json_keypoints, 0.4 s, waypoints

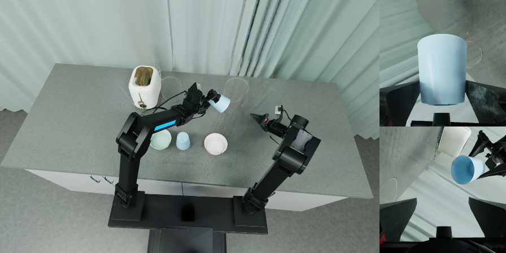R 379 -293 223, 62 75 -22, -25 46 85, 83. L 452 -103 257, 63 -65 -42, -2 53 -85, 64. Camera -155 -8 1072, 49 2 -87, 5 -100 0
{"right": {"points": [304.2, -383.5, 249.4, 391.5, -316.4, 179.5, 365.6, -269.7, 266.9]}, "left": {"points": [376.3, -24.7, 306.8, 451.7, -80.7, 221.0, 453.0, -125.1, 292.5]}}

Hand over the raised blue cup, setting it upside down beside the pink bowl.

{"right": {"points": [289.3, -418.4, 260.5, 382.6, -362.5, 188.1, 355.0, -305.9, 269.7]}, "left": {"points": [355.3, -89.8, 343.7, 438.3, -121.3, 255.7, 437.0, -174.5, 301.5]}}
